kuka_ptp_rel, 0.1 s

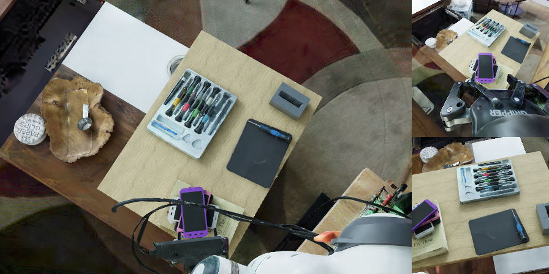R joints 22 9 16 -151 -77 137 -33, 380 168 386, 47 -44 -77, -67 -74 1, 88. Camera 331 192 1643, 16 -17 -97, -74 -68 0

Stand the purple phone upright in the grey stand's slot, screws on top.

PTP_REL {A1 0.12, A2 0.00, A3 -0.10, A4 0.01, A5 0.03, A6 0.01, A7 0.00}
